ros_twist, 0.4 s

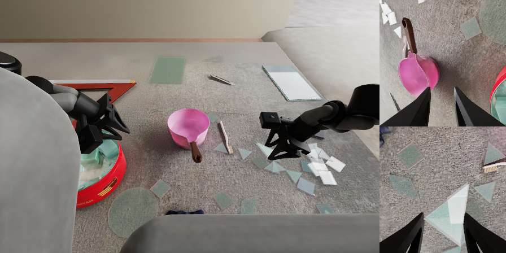R 391 -180 161, 3 44 -90, 100 -9 -2, 43. L 387 230 245, 10 -54 -84, -31 78 -54, 26. Base. Camera 62 59 603, 70 -1 -72, -1 -100 0

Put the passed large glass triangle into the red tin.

right_twist: {linear: {x: 0.010, y: 0.106, z: 0.037}, angular: {x: 0.25, y: -0.03, z: 0.05}}
right_gripper: {position: 0.038}
left_twist: {linear: {x: 0.014, y: -0.110, z: 0.039}, angular: {x: -0.02, y: -0.06, z: -0.25}}
left_gripper: {position: 0.027}
cmd_vel: {linear: {x: 0.000, y: 0.000}, angular: {z: 0.000}}
